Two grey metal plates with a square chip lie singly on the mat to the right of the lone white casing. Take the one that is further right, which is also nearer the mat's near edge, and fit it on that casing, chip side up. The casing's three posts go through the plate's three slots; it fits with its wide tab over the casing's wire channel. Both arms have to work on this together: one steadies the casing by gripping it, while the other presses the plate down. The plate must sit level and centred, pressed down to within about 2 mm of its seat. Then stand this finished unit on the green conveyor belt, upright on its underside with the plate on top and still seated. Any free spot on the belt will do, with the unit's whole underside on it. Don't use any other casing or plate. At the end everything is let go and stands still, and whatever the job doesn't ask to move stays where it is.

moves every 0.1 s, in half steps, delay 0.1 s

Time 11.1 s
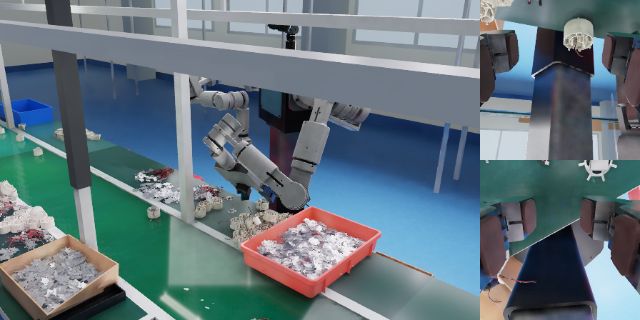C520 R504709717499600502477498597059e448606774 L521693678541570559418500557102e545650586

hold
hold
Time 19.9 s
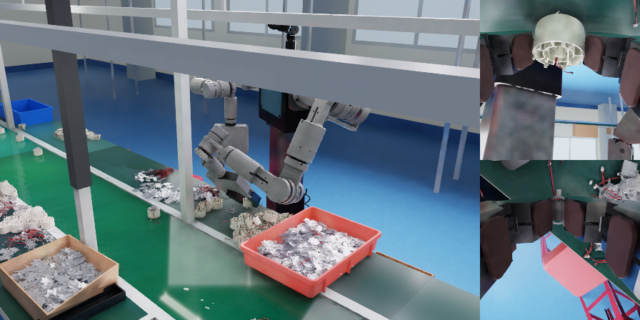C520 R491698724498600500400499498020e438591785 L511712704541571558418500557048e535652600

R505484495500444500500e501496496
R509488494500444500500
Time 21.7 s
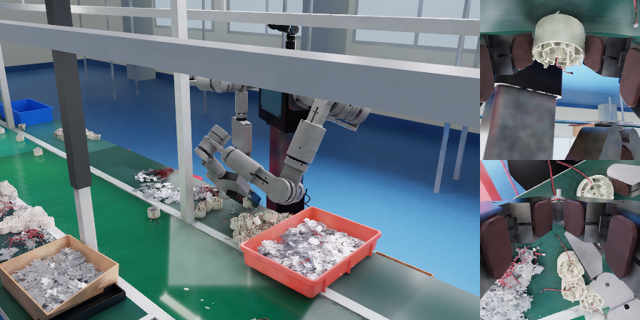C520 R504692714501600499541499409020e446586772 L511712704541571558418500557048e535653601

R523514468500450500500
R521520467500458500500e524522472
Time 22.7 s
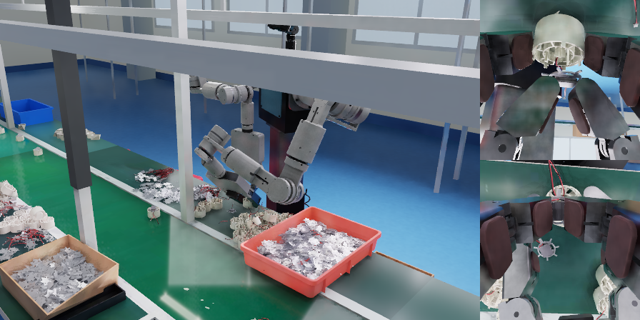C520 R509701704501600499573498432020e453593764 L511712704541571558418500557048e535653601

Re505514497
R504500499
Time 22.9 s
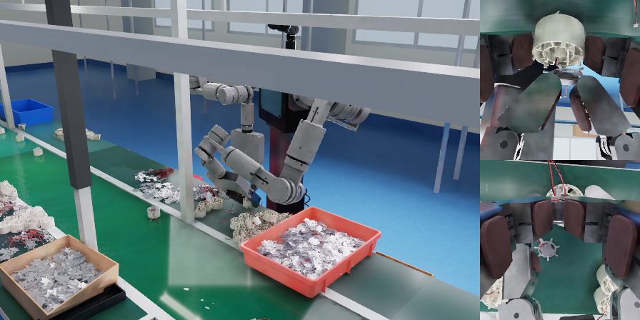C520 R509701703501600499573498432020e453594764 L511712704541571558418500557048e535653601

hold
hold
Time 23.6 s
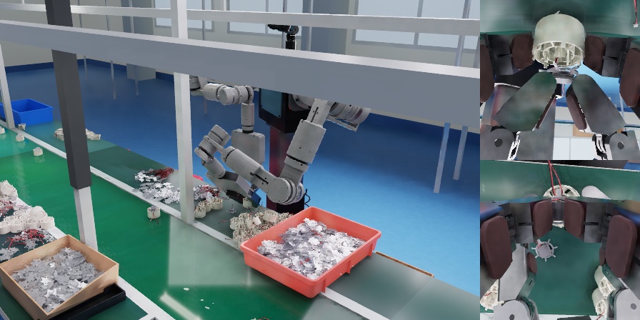C520 R510702703501600499573498432020e454594763 L511712704541571558418500557048e535653601

R503506496
R502506500e507518497
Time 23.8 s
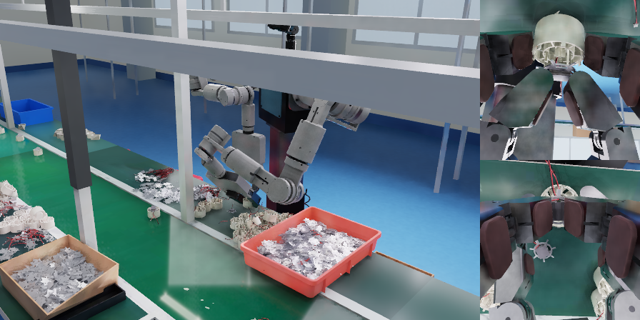C520 R510702702501600499573498432020e454595763 L511712704541571558418500557048e535653601

Re504516499
R504500499
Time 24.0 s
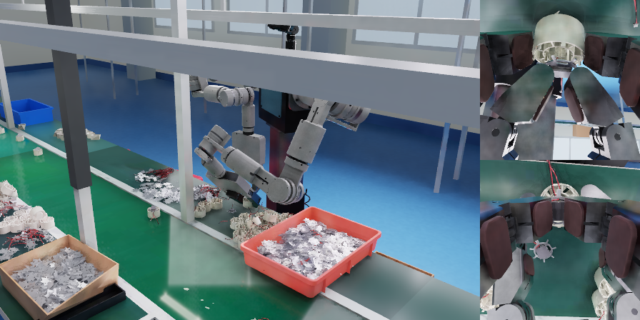C520 R510703702501600499573498432020e454596763 L511712704541571558418500557048e535653601

hold
hold
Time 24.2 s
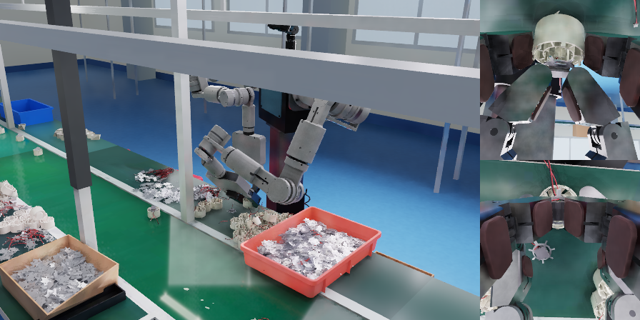C520 R510703702501600499573498432020e455597763 L511712704541571558418500557048e535653601

R500504500
R500506500
R500506500
R500506500
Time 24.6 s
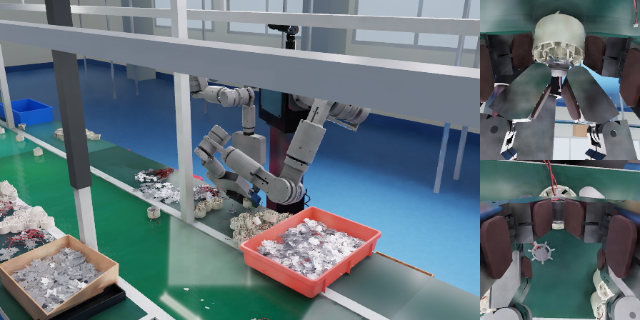C520 R510704702501600499573498432020e455597763 L511712704541571558418500557048e535653601

R500504500
Re504510499
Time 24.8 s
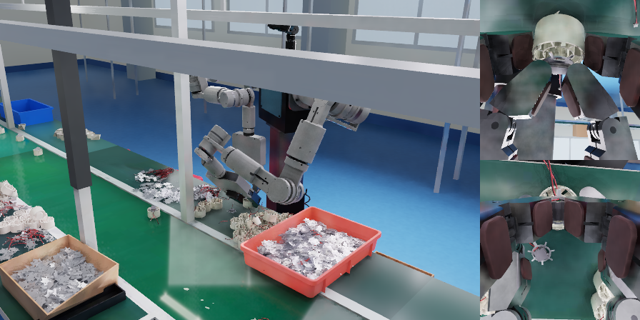C520 R510704702501600499573498432020e455598763 L511712704541571558418500557048e535653601

Re504510499
hold
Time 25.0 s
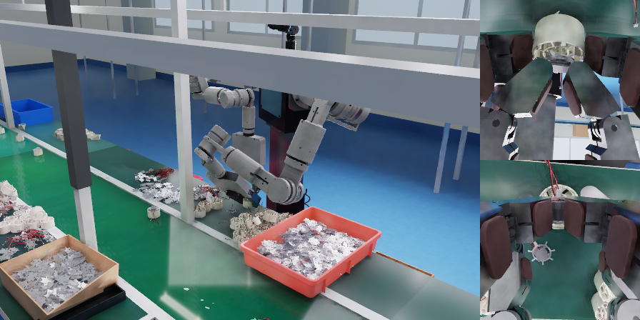C520 R510704702501600499573498432020e455598763 L511712704541571558418500557048e535653601

hold
hold
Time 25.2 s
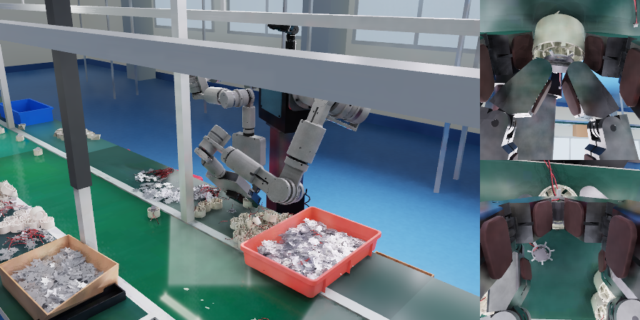C520 R511705702501600499573498432020e455599763 L511712704541571558418500557048e535653601

R498502500
R500502500
R500502500
hold
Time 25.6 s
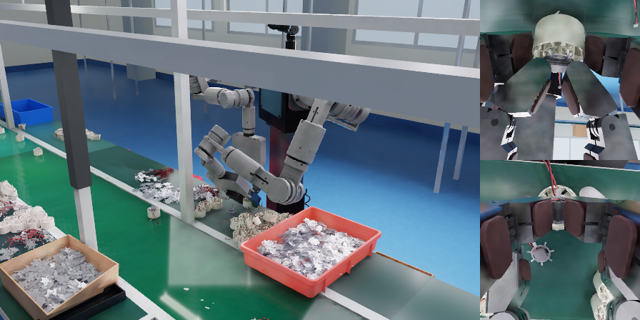C520 R511705702501600499573498432020e455599763 L511712704541571558418500557048e535653601

hold
Re504514499
R500498500500500500506e504516499
R504498501500500500506
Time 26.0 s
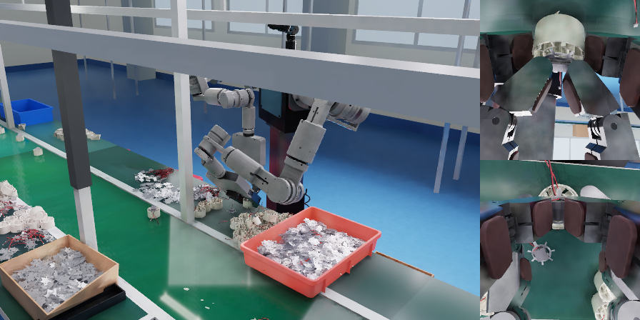C520 R511705702501600499573498432024e455600763 L511712704541571558418500557048e535653601

R500496500
R498494500
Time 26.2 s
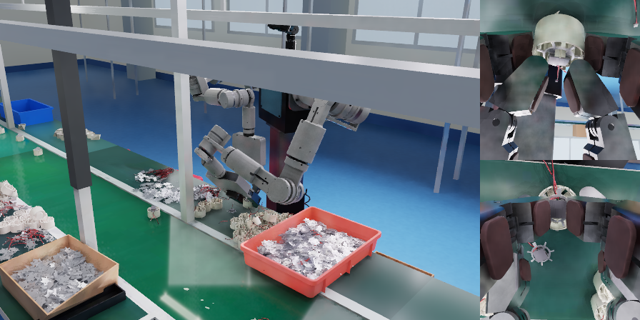C520 R511705702501600499573498432025e455600763 L511712704541571558418500557048e535653601

R498494500
R500492502
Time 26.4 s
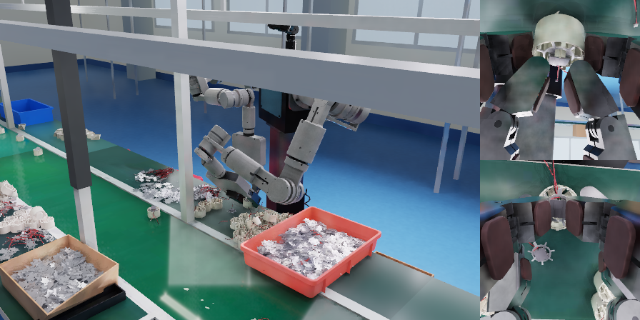C520 R510704702501600499573498432024e455600763 L511712704541571558418500557048e535653601

R500494502502512500500
R500498500502524500500e511518496
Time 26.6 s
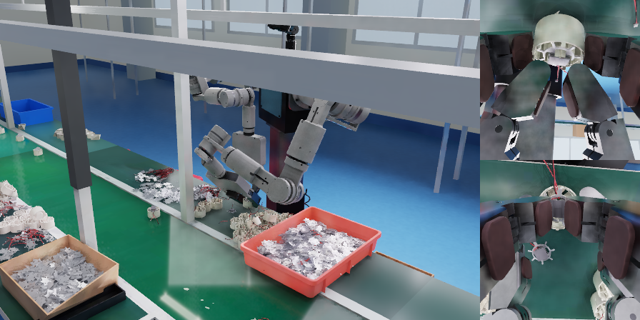C520 R510703703501600500571499429025e455600763 L511712704541571558418500557048e535653601

R502496502502540502495e514524493
R503496505504556503494
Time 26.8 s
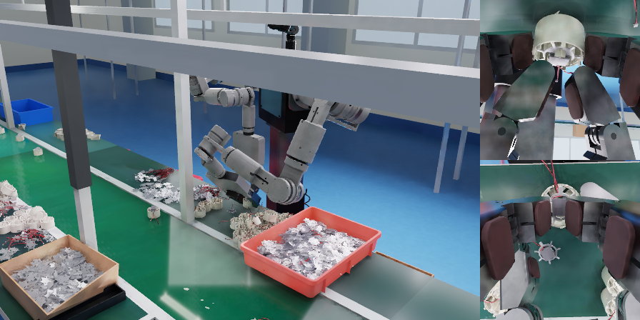C520 R510703703500600500559500419019e457602762 L511712704541571558418500557048e535653601

R503498505505558503500
R503498507508558502500
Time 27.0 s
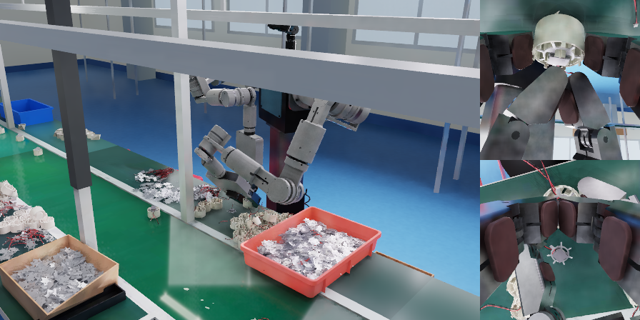C520 R510703704499600502539502408018e458604761 L511712704541571558418500557048e535653601

R502502511508558502500
R504504513510556502500
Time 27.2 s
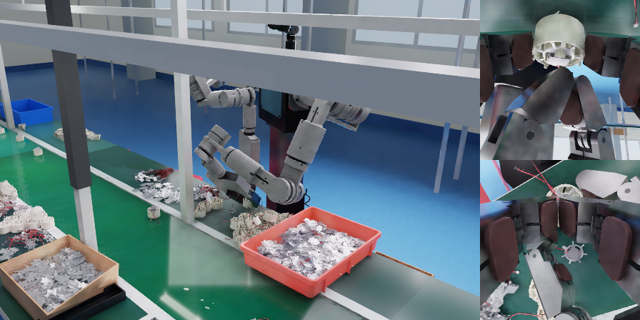C520 R510703705500600504517505402018e460607761 L511712704541571558418500557048e535653601

R505506507508534502500
R502508502506516501500
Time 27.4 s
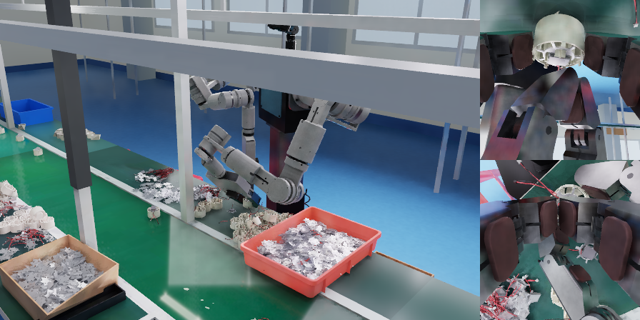C520 R510704706501600506503506400018e461610761 L511712704541571558418500557048e535653601

R502508502505508503500
R502506500
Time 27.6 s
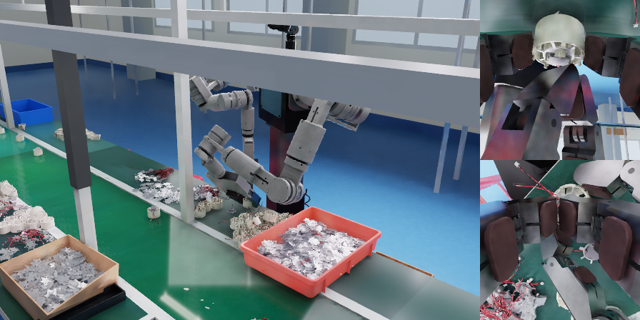C520 R510705706501600507499507400018e461611761 L511712704541571558418500557048e535653601

R502504500
R502504500
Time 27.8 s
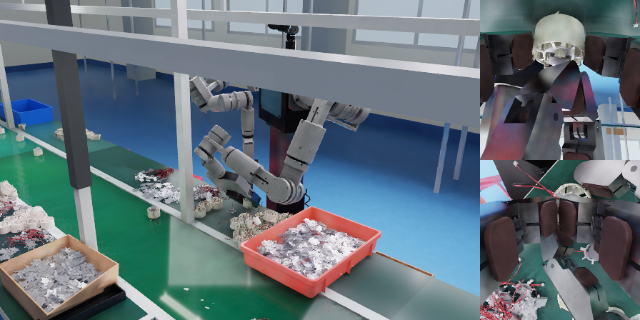C520 R510705706501600507499507400018e462612761 L511712704541571558418500557048e535653601

hold
R502502500
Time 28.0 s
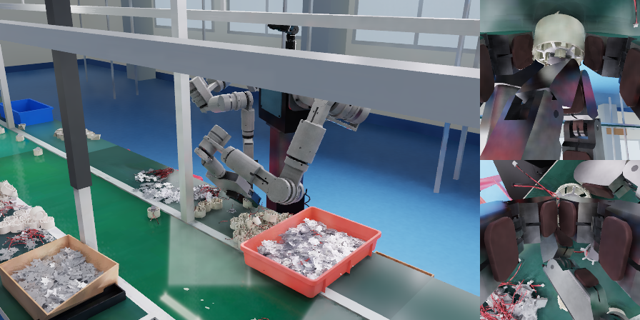C520 R510706706501600507499507400018e462612761 L511712704541571558418500557048e535653601

R500502500
hold
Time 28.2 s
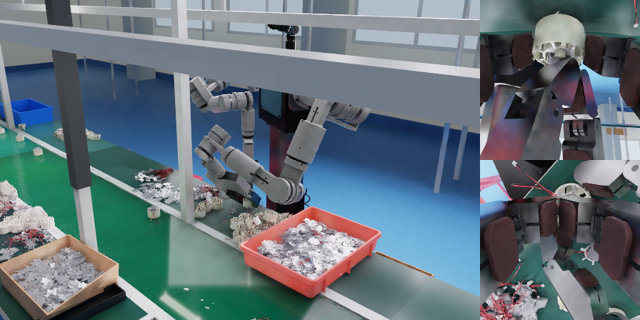C520 R510706706501600507499507400018e462613761 L511712704541571558418500557048e535653601

hold
hold
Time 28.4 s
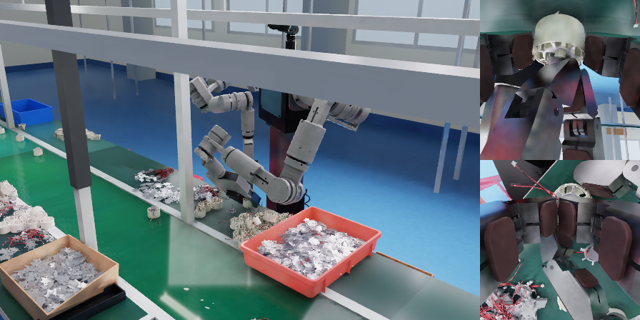C520 R510706706501600507499507400018e462613761 L511712704541571558418500557048e535653601

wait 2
R500492502500500500500
R500482502
R497458505
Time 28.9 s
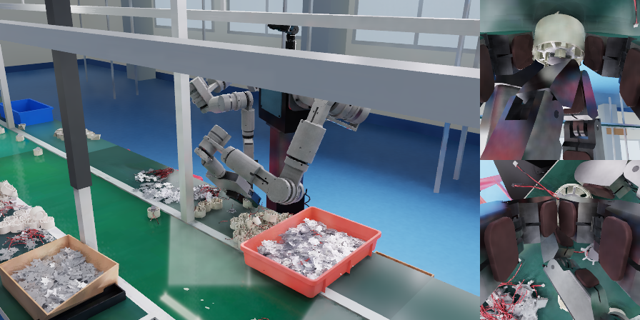C520 R510705706501600507499507400018e462612761 L511712704541571558418500557048e535653601

R494438509
R476426528
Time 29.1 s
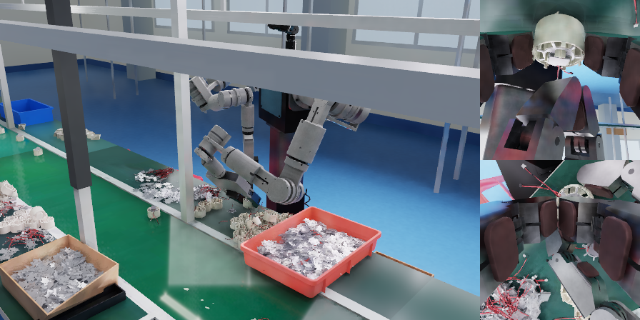C520 R510698707501600507499507400018e461610761 L511712704541571558418500557048e535653601

R462418547
R440426563496500501500 L500494498
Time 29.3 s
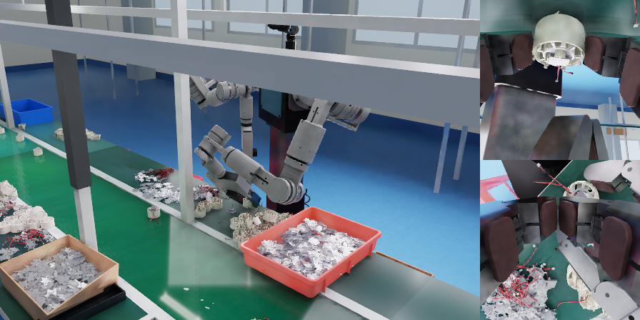C520 R507689712502600507500507400018e457607764 L511712704541571558418500557048e535653601

R426438575494502501500e423472578 L500488498500498500500
R416456575492502500500e419478598 L504474493500494500500
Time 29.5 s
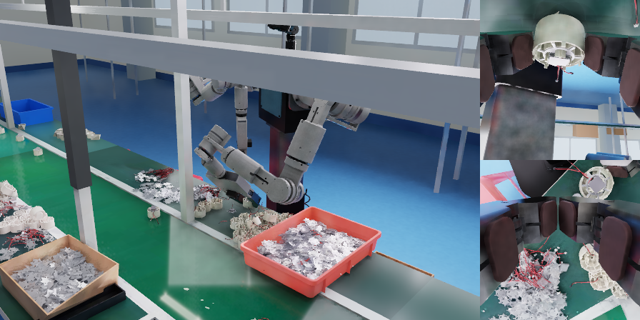C520 R500682721502600505500505400018e449604771 L511711704540571558418500557049e536653601

R408474569487502502500 L509460487500492500500
R435486548491502502500 L506450479500490500500
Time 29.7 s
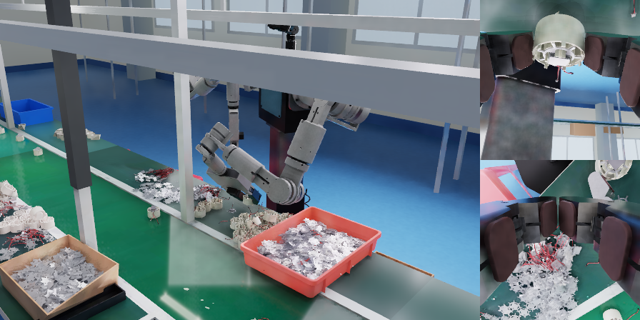C520 R490678728501600500500500400018e442602781 L511707703539571559416500554049e537653599

R462494527496502501500 L502444472500488500500
R484498511 L484450448500484500500
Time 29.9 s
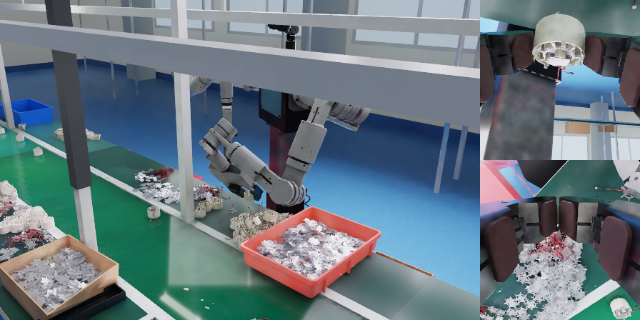C520 R487678731501600499499499400018e439602787 L512700701536570561414501550049e539652595

R493500505 L468456428500480500500
Re494486507 L451464409500476502500
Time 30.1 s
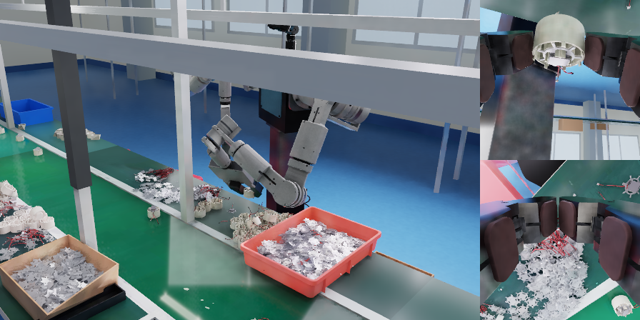C520 R486678732501600499499499400018e438602789 L509696693532570564410501544049e541651589

Re493482507 L442470394500476502500
R496500501 L437472387500474500500e531462429
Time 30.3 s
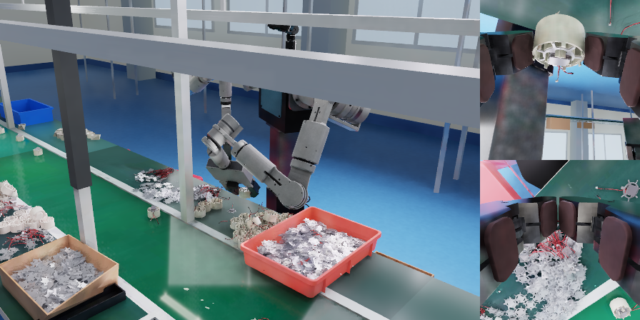C520 R486678731501600498500498400018e438601789 L503692682525570567407500536049e545648582

L433472388500472500500e530460433
L431482386498472500500
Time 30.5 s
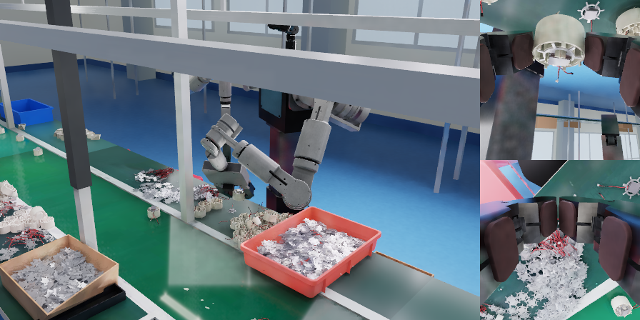C520 R486678732501600499499499400018e438600789 L496689670519570569403500526049e548644575

L429488386498472500500
L430498390500470500500
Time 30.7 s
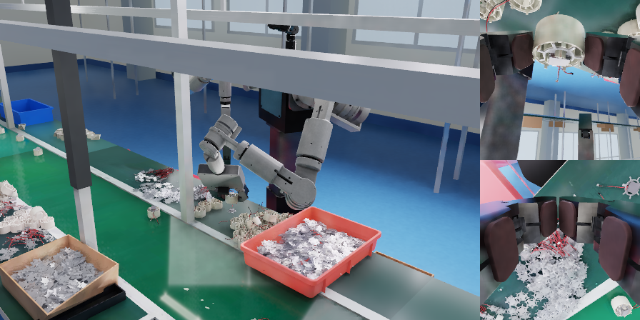C520 R486678732501600498499498400018e438601789 L488688658512570570401501516049e551641570

Re495482505 L428508390500470500500
Re493480507 L430518390500470500500
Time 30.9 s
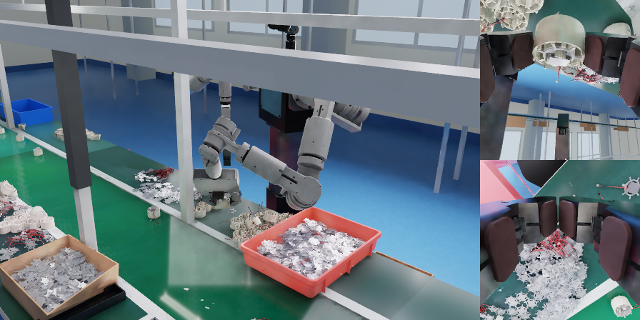C520 R487678731502600498499498400018e437600790 L480689646503570571400500504049e554639567

R496500501 L430520394500470500500
L436528403500472500500
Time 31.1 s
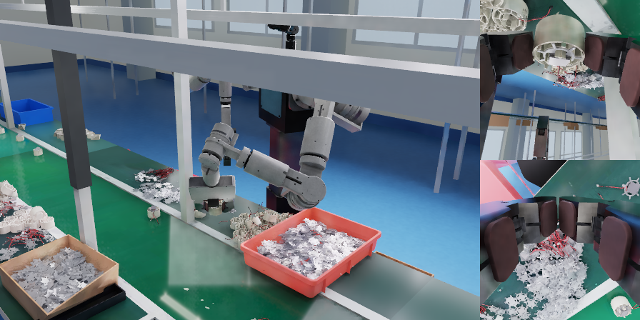C520 R486678732501600498499498400018e437599790 L472691635495570571400500493049e556637565

L444534415500476500500
L460550437500484498500
